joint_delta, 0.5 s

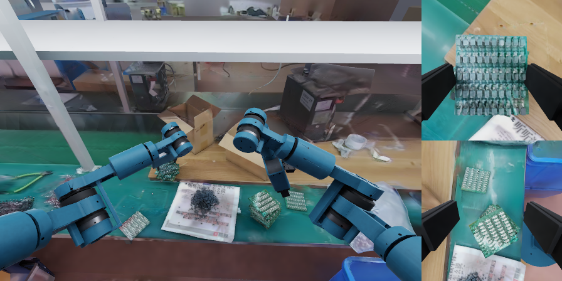R joints 160 -98 25 71 49 -132 -26, 485 -243 196, 1 -44 -90, -100 -1 0, 72. L joints -139 -104 147 -50 -8 88 -86, 681 197 93, 36 24 -90, 56 -83 1, 72. Torso joints 259. Base. Camera 61 0 746, 77 0 -64, -1 -100 0

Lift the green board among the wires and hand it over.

L488503495480492525506500
